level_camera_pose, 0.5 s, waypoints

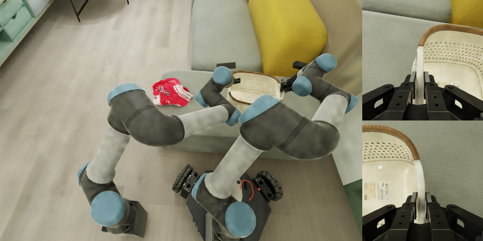R 585 814 729, -8 95 31, 98 14 -17, 11. L 291 816 777, 36 75 56, 93 -31 -19, 10. Camera 1433, 2 84 54, 100 -3 0
R646703432492595531598514483011 L573704444536575556593469481010

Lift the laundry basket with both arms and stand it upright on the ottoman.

R683714451489595530598515491000 L610714457532575558594469489000
